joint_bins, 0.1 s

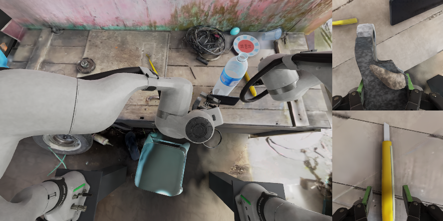R joints 0 27 0 -127 54 172 -66, 603 -493 31, 36 11 -93, 26 -96 -1, 57. L joints -26 44 -39 -101 65 140 -76, 377 -163 74, 34 -16 -93, -43 -90 0, 66. Camera 213 -36 727, 28 4 -96, 6 -100 -3

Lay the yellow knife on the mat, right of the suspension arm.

127 130 130 129 129 129 126 158 128 128 128 128 128 128 128 72
